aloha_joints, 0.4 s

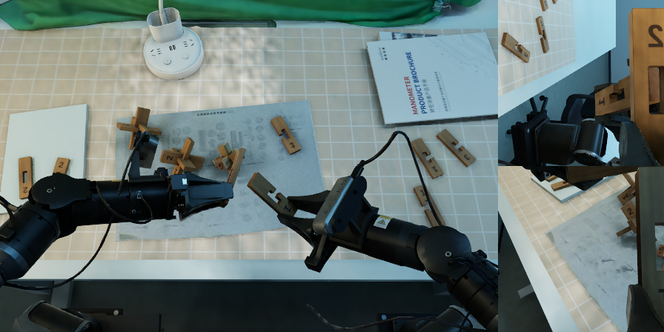R joints 33 53 -29 70 30 -77, 173 -61 217, 37 80 -47, 88 -47 -10, 25. L joints -23 62 -35 -86 56 25, 185 43 257, 18 -94 -28, -3 -29 96, 24. Camera -21 -4 855, 38 1 -92, 2 -100 0
[-0.399, 1.088, -0.612, -1.508, 0.973, 0.436, 0.24, 0.583, 0.929, -0.498, 1.219, 0.525, -1.338, 0.25]

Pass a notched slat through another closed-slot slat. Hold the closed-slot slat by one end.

[-0.399, 1.088, -0.612, -1.508, 0.975, 0.439, 0.00, 0.630, 0.981, -0.509, 1.279, 0.470, -1.390, 0.00]
